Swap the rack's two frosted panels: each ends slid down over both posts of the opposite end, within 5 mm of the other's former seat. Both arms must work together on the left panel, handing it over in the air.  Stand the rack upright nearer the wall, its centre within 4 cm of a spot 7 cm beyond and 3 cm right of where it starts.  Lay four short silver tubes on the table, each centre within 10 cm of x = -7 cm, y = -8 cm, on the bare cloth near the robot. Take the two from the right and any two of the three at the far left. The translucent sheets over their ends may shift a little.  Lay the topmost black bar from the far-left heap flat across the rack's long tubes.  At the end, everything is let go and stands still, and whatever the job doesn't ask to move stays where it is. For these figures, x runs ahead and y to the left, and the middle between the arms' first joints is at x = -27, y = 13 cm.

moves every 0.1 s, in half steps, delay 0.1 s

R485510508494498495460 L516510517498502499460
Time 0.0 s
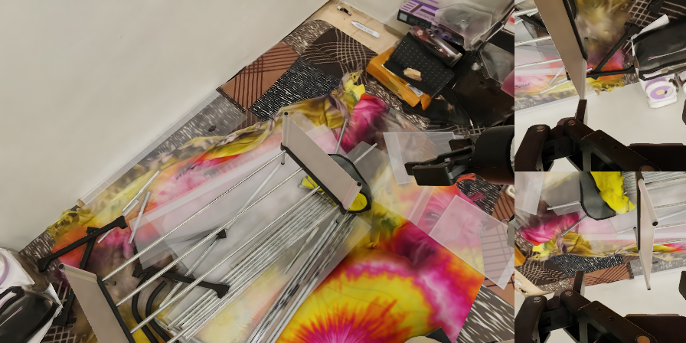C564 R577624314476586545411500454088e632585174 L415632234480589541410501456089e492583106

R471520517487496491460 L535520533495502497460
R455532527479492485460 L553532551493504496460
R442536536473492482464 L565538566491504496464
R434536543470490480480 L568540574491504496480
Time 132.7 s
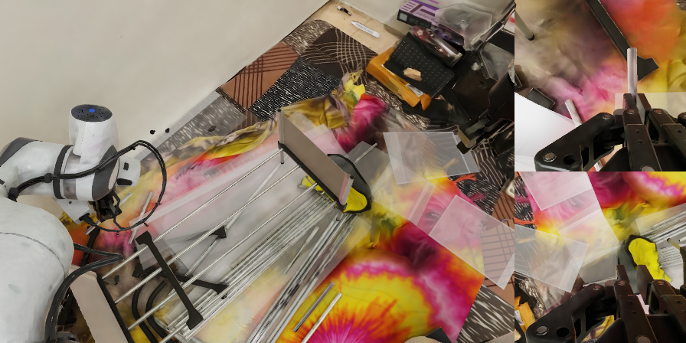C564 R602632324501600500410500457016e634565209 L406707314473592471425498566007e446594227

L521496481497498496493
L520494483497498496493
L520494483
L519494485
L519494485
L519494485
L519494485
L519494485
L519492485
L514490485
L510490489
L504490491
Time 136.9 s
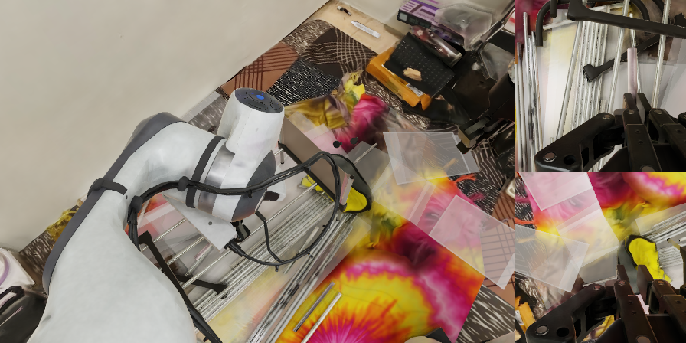C564 R602632324501600500410500457016e634565209 L486670290475592470426502568007e472568201

L561492468
L564494467
L567498464
L576500460
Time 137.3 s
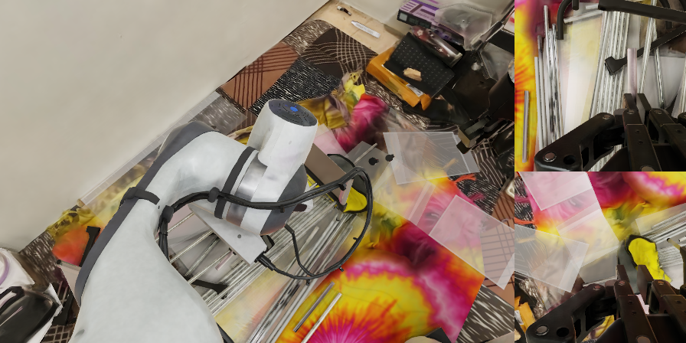C564 R602632324501600500410500457016e634565209 L497670285475592470426502567007e474567200

L561498468
L562504466
L563508464
L572514460
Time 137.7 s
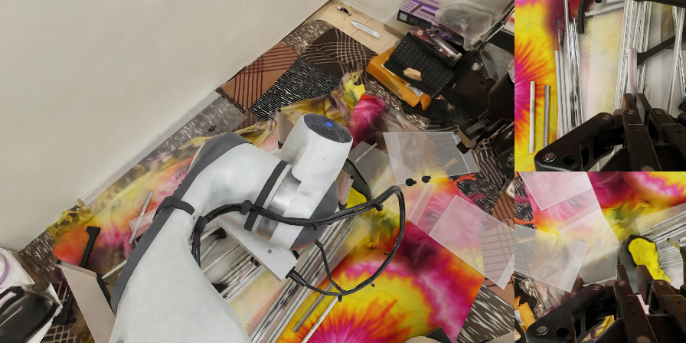C564 R602632324501600500410500457016e634565209 L508672279474592469426502567007e476567199

L558512469
L560520470506496501493
L562530471506496501493
L571538466505496498493
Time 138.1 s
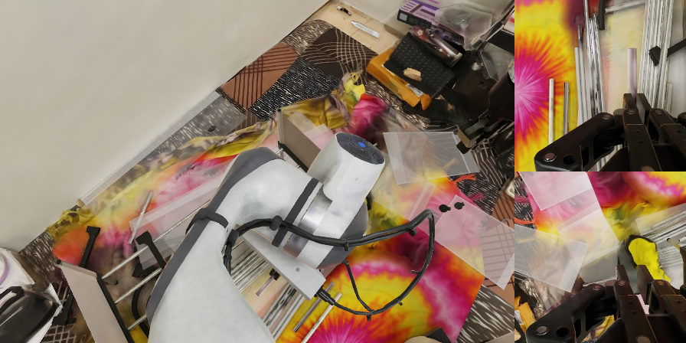C564 R602632324501600500410500457016e634565209 L517674273473591469426501568007e479567198

L558532473505496498493
L557540475
L559548476
L565558472503494499493
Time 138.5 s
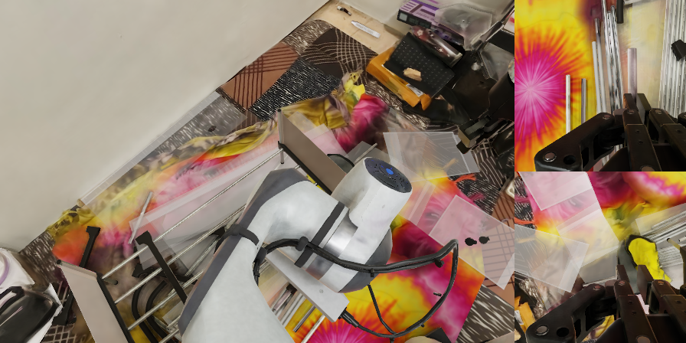C564 R602632324501600500410500457016e634565209 L525679267473592471427500568007e481567198

L555552479
L556556477
L558562478
L561568472
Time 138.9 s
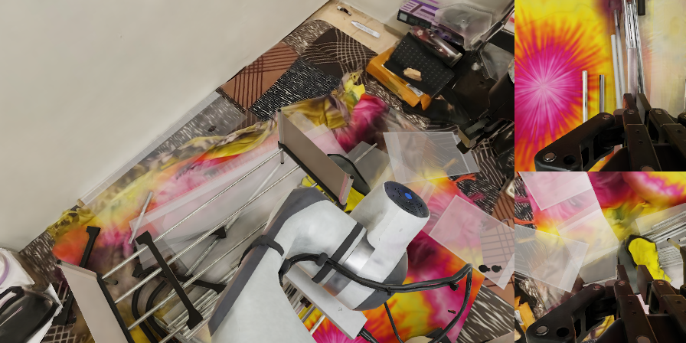C564 R602632324501600500410500457016e634565209 L533687261473591470427500568007e484569200

L551558479
L552560477
L554562478504498497493
L559568476
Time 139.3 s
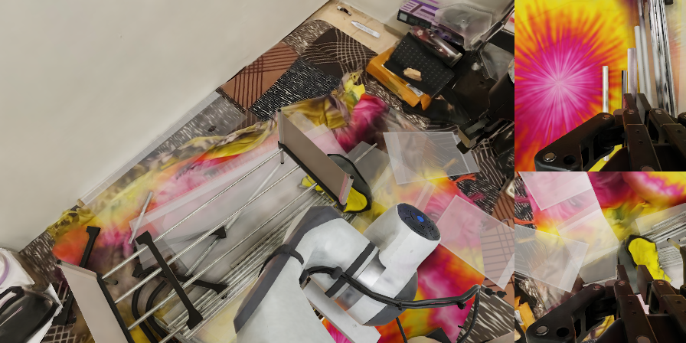C564 R602632324501600500410500457016e634565209 L540695256473591470426501568007e486571203

L549556482
L545564487
L540572491
L536578496
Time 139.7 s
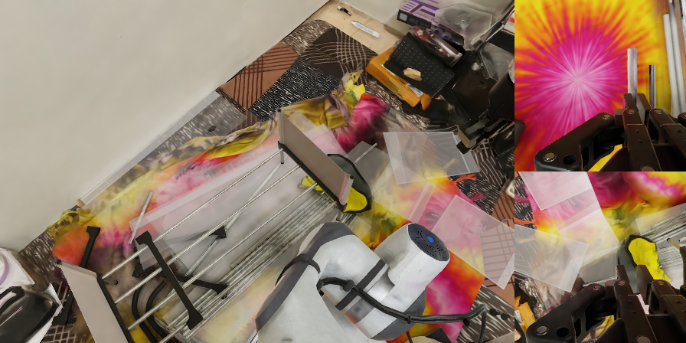C564 R602632324501600500410500457016e634565209 L547704250475592469426502567007e489574206

L530570499
L519564507
L511556514505498503493
L505548521506498501493
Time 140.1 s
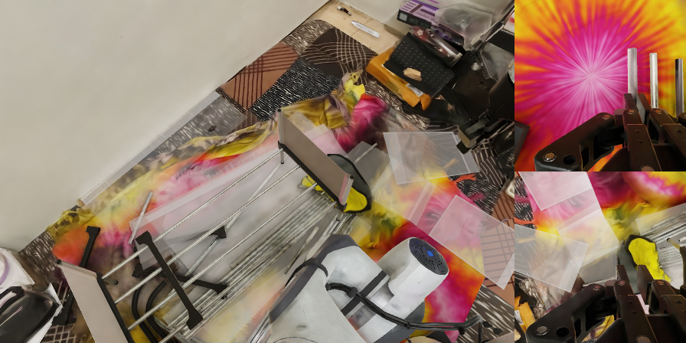C564 R602632324501600500410500457016e634565209 L550713247475591468426503567007e492578210

L504544524508498502493
L505536525508498502493
L506532523508500502493
L507530521508500502493
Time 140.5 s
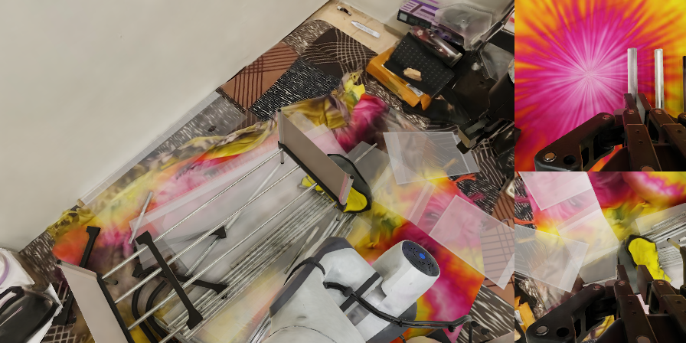C564 R602632324501600500410500457016e634565209 L549717247475591468426503567007e493580212

L509528522508500502493
L507524521508498502493
L506524523507498504493
L506524523507498504493
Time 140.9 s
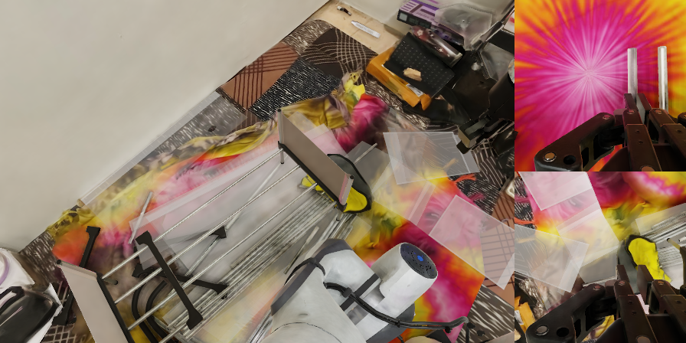C564 R602632324501600500410500457016e634565209 L549720247475591468426503567007e493581213

L508522524508500502493
L510518525506500501493
L510514525506500501493
L508512524506500501493
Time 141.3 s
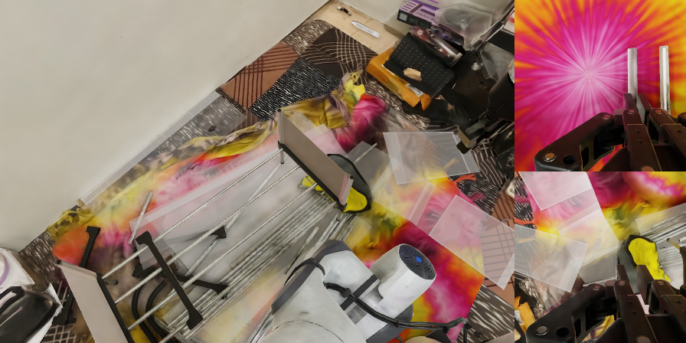C564 R602632324501600500410500457016e634565209 L549721247475591468426503567007e494582213

L509512527508500502493
L509512527508500502493
L509512527506500501493
L510512525506498501493
L508512524506498501493
L510512525506498501493
L510512525506498501493
L510512525506500501493
L510512525506500501493
L510510525506500501493
L510512525506500501493
L510512525506500501493
L510512525506500501493
L510512525506500501493
L510512525506500501493
L508510520506498501493
L507508513
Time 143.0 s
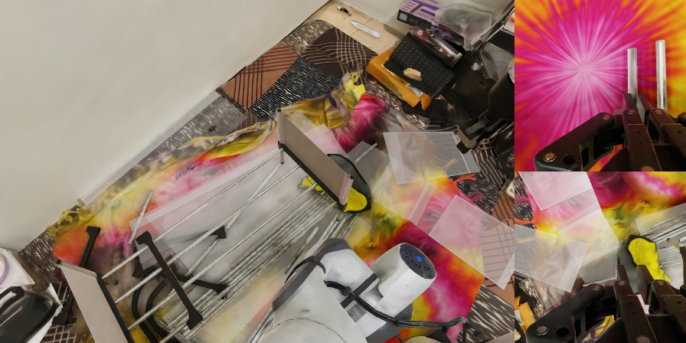C564 R602632324501600500410500457016e634565209 L550722249474592470426501567007e494582214

L504504506
hold
hold
hold
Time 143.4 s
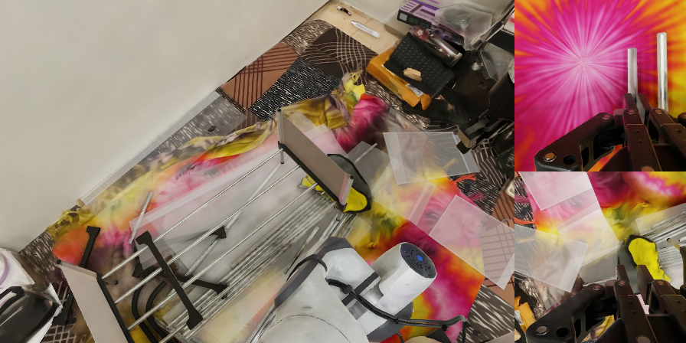C564 R602632324501600500410500457016e634565209 L550722250475592470426501567007e494583215

hold
hold
hold
hold
L500498500500500500514
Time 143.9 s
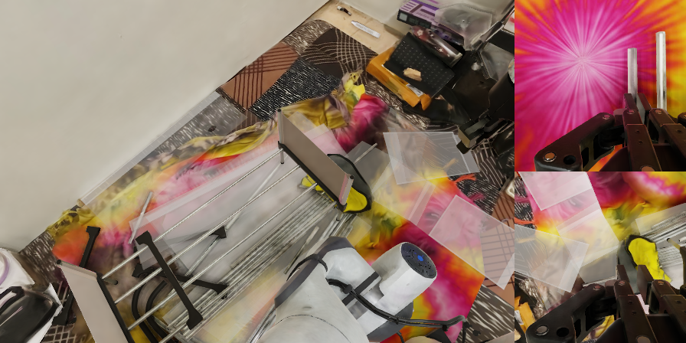C564 R602632324501600500410500457016e634565209 L550722250474592471426500567007e494583215

L500498500500500500513
L500498500500500500513
hold
L498472499
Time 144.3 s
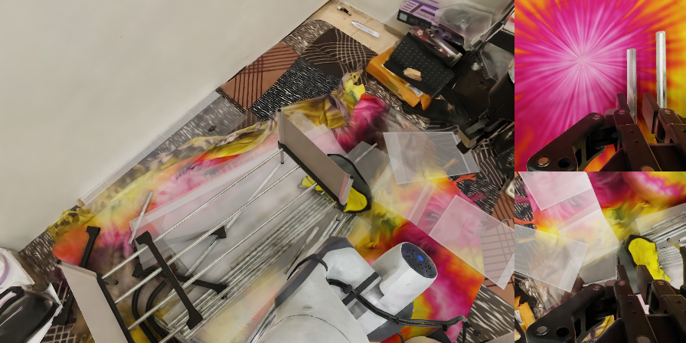C564 R602632324501600500410500457016e634565209 L550722250474592471426500567021e494583214

L498448499
L483404507501502498540
L467368512502502496540
L438354525503506490540
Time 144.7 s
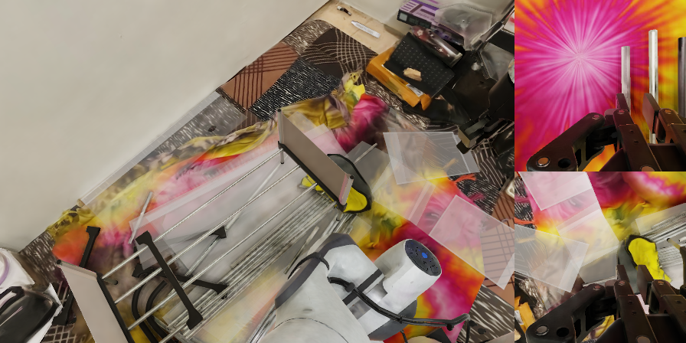C564 R602632324501600500410500457016e634565209 L550715253474593474426498567035e492579211

L413356535503506486540
L388370540504508482540
L376386538503508481528
L374398537504508479514
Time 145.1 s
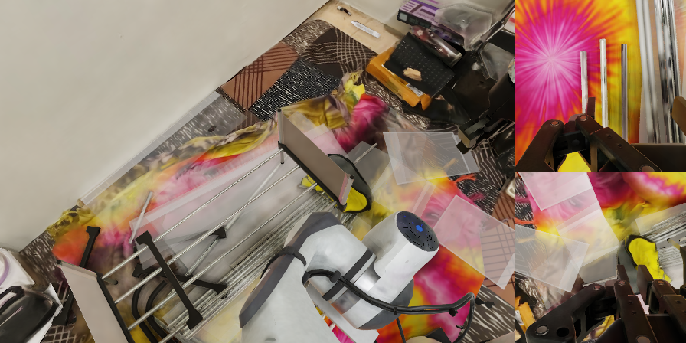C564 R602632324501600500410500457016e634565209 L538695264479596479428500570087e485570201

L377408539506508479500
L391430535506508479500
L406450531507508481500
L418464526506508483500
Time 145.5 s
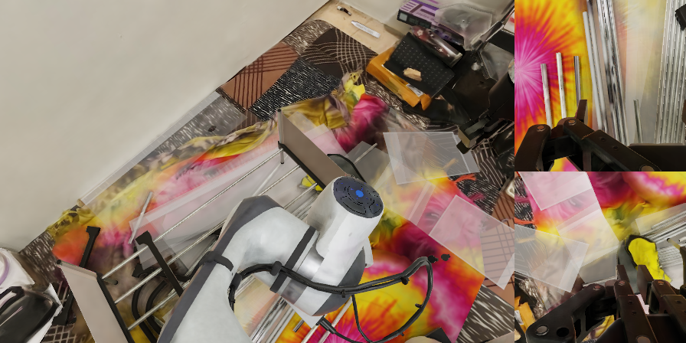C564 R602632324501600500410500457016e634565209 L520683274486598484431502572088e478564192

L442480513503506486500
L443488516503506486500
L440494521504506484500
L429496529504506482500
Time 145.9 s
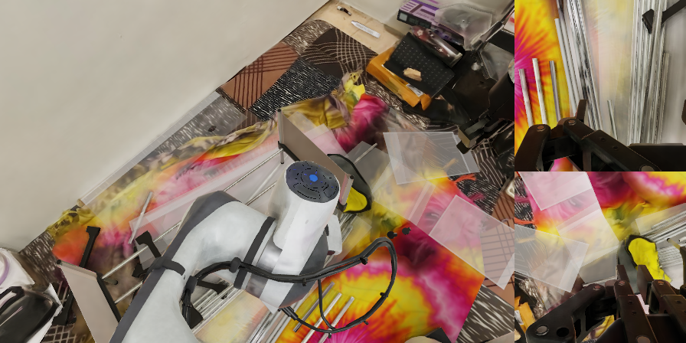C564 R602632324501600500410500457016e634565209 L511680280490599488433503574088e475562189

L438496521504504484500
L436502521504504484500
L436506524505506485500
L432510529506506483500
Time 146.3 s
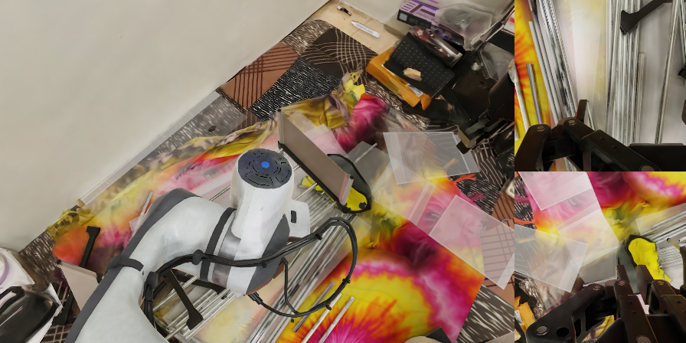C564 R602632324501600500410500457016e634565209 L500681287495599491435504576088e472562190

L445510521503506486500
L445514524503506486500
L452518525503506486500
L458522526503504486500
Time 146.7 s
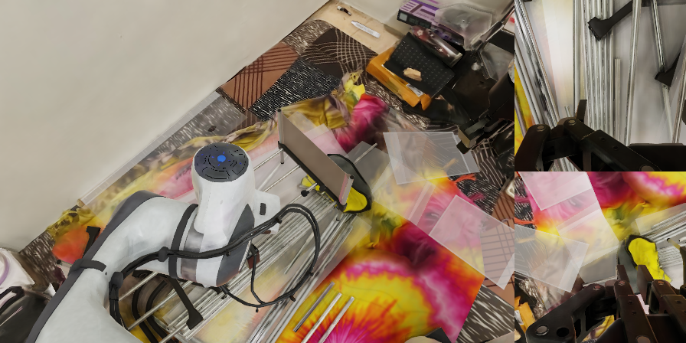C564 R602632324501600500410500457016e634565209 L490681292498600494437504578088e470562191

L462522523503504486500
L470520521501504485500
L481514515500504487500
L490518511499502488500
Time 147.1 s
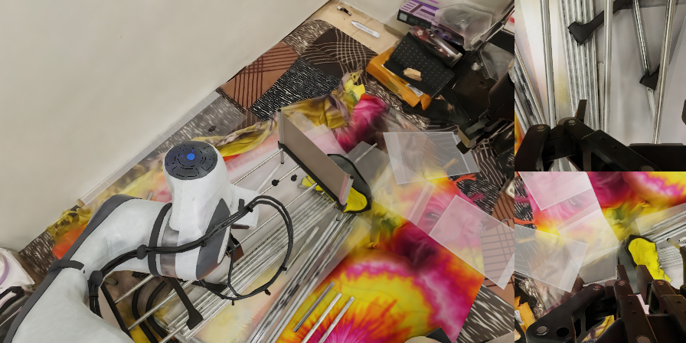C564 R602632324501600500410500457016e634565209 L484684295502600496438504578088e468563192

L498520508500502491500
L503522508500502491500
L502524505500502491500
L500524504499502493500
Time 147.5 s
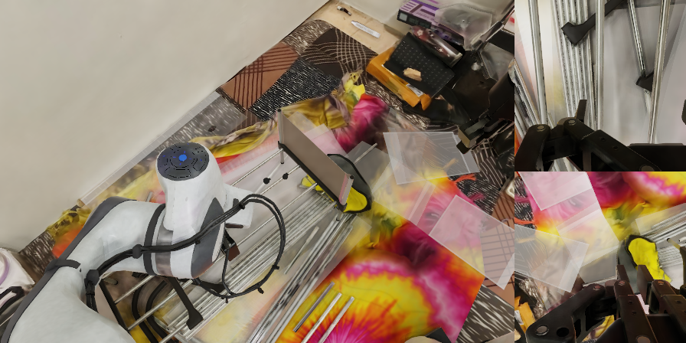C564 R602632324501600500410500457016e634565209 L483686296502600496438504579088e468564194

L498524504499502493500
L496522503499502493500
L496516503499502493500
L497512501499502493500
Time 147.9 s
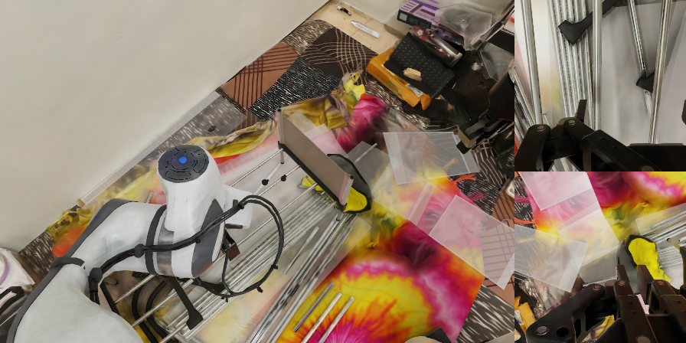C564 R602632324501600500410500457016e634565209 L483688297503600496438505579088e467564195

L498506499499502493500
L498504499499502493500
L500504500499502493500
L500504500499502493500
L500504500499502493500
L500504500499502493500
L500504500499500493500
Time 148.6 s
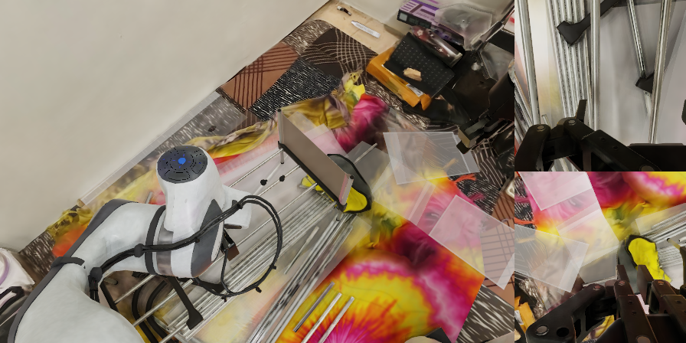C564 R602632324501600500410500457016e634565209 L483689297503600496439505579088e467565196

L500504500
L503504499
L505504498
L507504499
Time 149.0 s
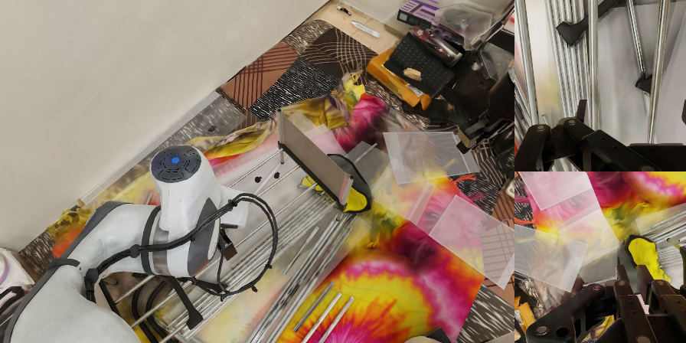C564 R602632324501600500410500457016e634565209 L482689297505600496439506579088e467565196

L505502498
L505502498
L505502498
L505502498
L505502498
L503502499
hold
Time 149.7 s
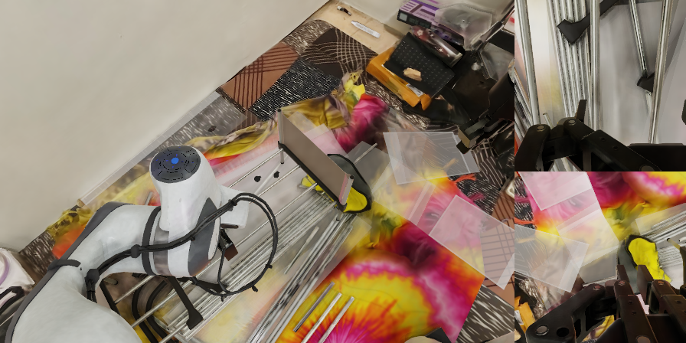C564 R602632324501600500410500457016e634565209 L483689297506600496439507579088e467565196

hold
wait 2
L499512497
L499526497
L499534497
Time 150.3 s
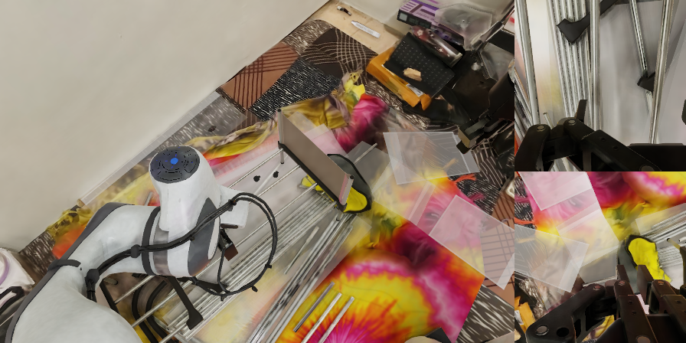C564 R602632324501600500410500457016e634565209 L483690297506600496439507579088e466565197

L497538496
L498532495
L496526496
L496522496
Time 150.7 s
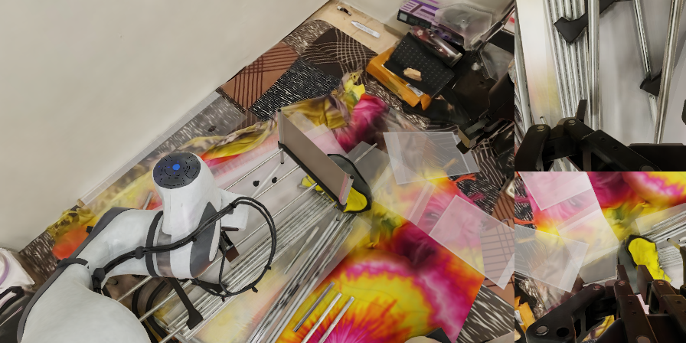C564 R602632324501600500410500457016e634565209 L483695297507600496438508578088e466567200

L496520496
L496520494
L496522494
L495516493
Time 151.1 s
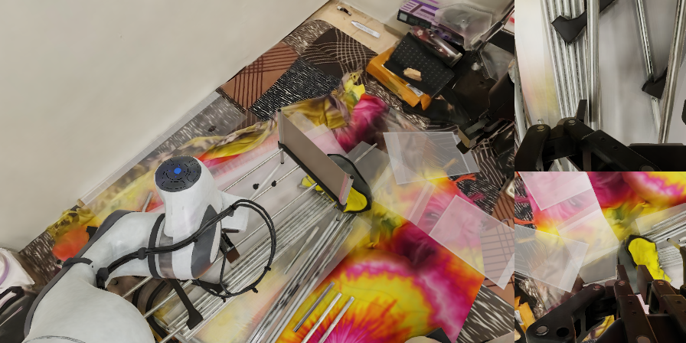C564 R602632324501600500410500457016e634565209 L484698297508600496438508578088e466567201

L494510495
L494504495500502504460
L493502496500502504460
L493502496500502504460
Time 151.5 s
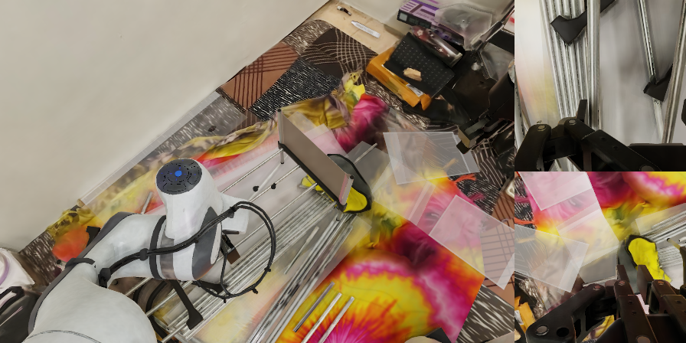C564 R602632324501600500410500457016e634565209 L484699297508600496438508578077e466568202

L493502496500502504460
L493502496500502504460
L493502496500502504460
L493482496
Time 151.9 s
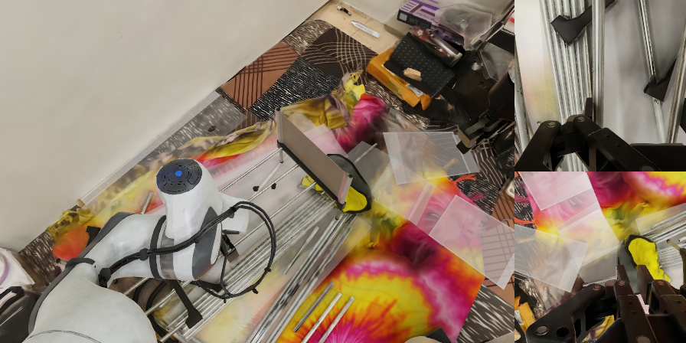C564 R602632324501600500410500457016e634565209 L484699297508600496438508578077e466568202

L493462496
L495442502500502504490
L498424508502504505490
L507424530502504505490
L515434550502506505490
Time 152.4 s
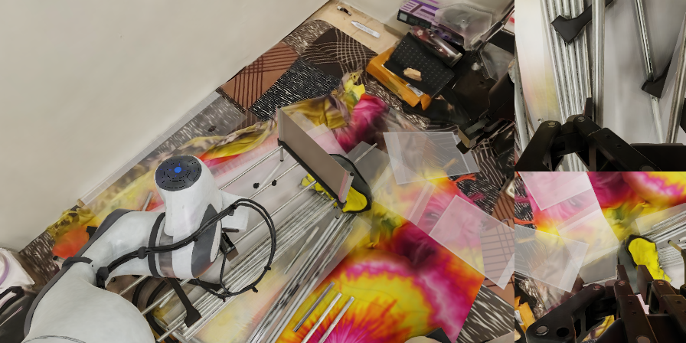C564 R602632324501600500410500457016e634565209 L484695298507600496439507579077e466567201

L521454564502506505490
L523470570502506505490
L522486563
L520500555
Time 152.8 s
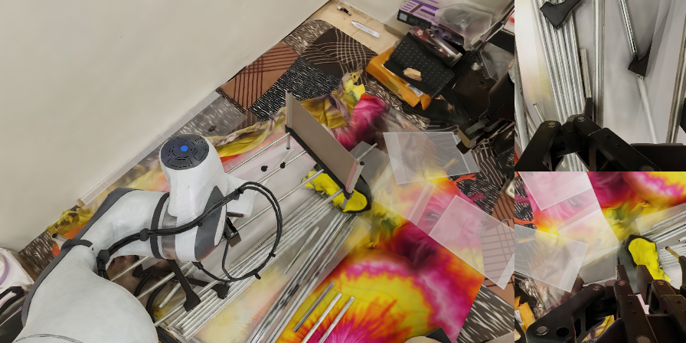C564 R602632324501600500410500457016e634565209 L486690306506600499443504582077e466568203

L516506548498500504490
L512506542
L510502534
L507500526
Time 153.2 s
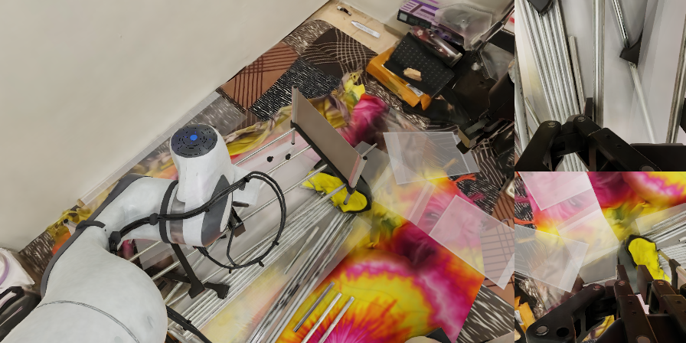C564 R602632324501600500410500457016e634565209 L488693311506600498444505583077e466571207

L504500518499496506490
L503502513499496506490
L502502510500496504490
L501502512
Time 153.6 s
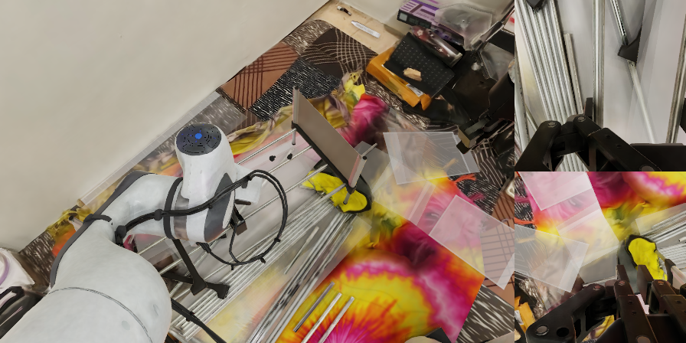C564 R602632324501600500410500457016e634565209 L489695312505600497444505583077e466573210

L500498513
L499492515
L499490515
L499488515503496504490
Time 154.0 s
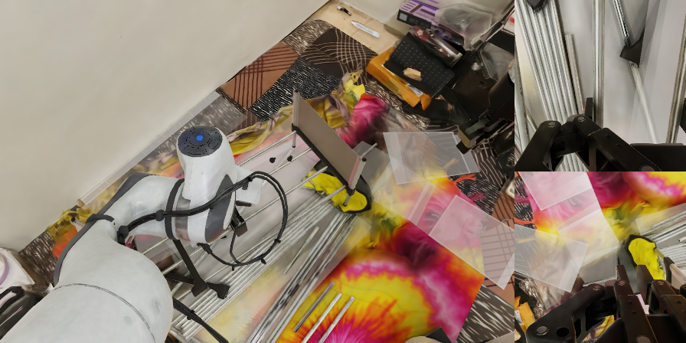C564 R602632324501600500410500457016e634565209 L489697311506600497444506583077e466573210

L499488515503496504490
L499488515503496504490
L499488515503496504490
L499488515503496504490
L500488513
L502492510
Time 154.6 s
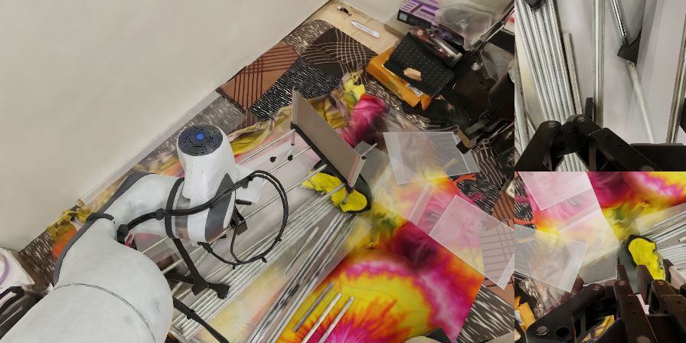C564 R602632324501600500410500457016e634565209 L489695313505600498443504582077e466573210

L500496504
hold
hold
L497502496
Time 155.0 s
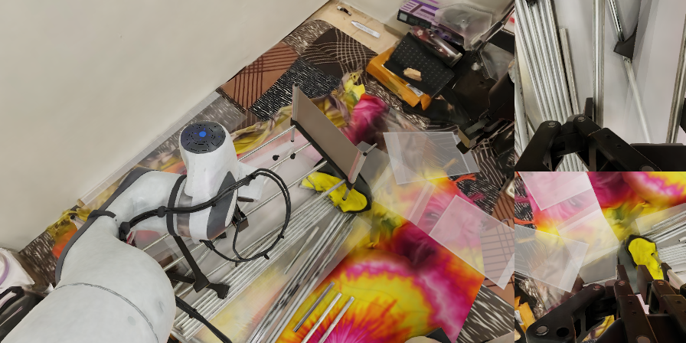C564 R602632324501600500410500457016e634565209 L489695314504600499443503582077e467574211

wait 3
L499506497
L499512497
L499514497
L501516498
L500518500
L501516503
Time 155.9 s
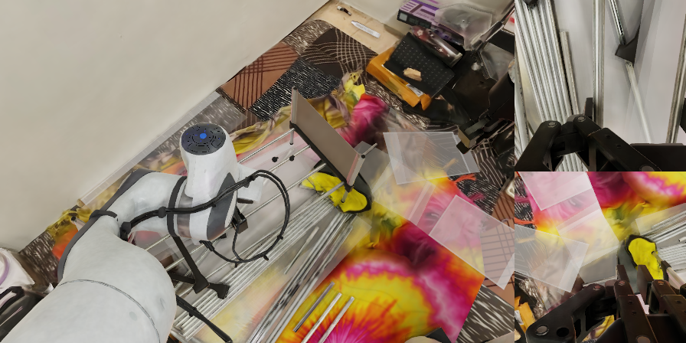C564 R602632324501600500410500457016e634565209 L489697313504600497443504582077e467574211

L501518503
L501518503
L501518503
L501518503
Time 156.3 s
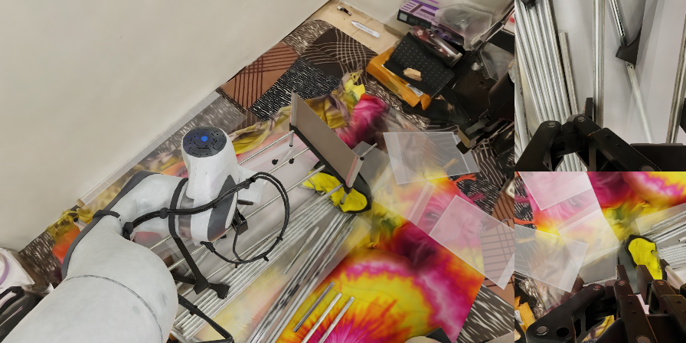C564 R602632324501600500410500457016e634565209 L489699313504600498443504582077e466575212

L500520500
L500520500
L500522500
L500528500
